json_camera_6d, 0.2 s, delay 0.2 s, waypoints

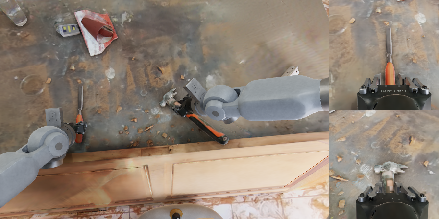R 42 -16 1034, -38 0 93, 67 -69 27, 31. L -312 50 1007, -4 -15 99, 100 -8 3, 43. Camera 973, 0 -37 -93
{"right": {"position": [0.042, -0.016, 1.034], "rotation": [-0.636, -0.727, -0.261, 0.673, -0.687, 0.274], "gripper": 0.031}, "left": {"position": [-0.312, 0.050, 1.007], "rotation": [-0.077, -0.986, -0.148, 0.996, -0.082, 0.030], "gripper": 0.043}}

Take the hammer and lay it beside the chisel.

{"right": {"position": [0.044, -0.034, 0.993], "rotation": [-0.636, -0.728, -0.256, 0.674, -0.685, 0.275], "gripper": 0.000}, "left": {"position": [-0.312, 0.051, 1.007], "rotation": [-0.078, -0.987, -0.142, 0.996, -0.082, 0.024], "gripper": 0.044}}
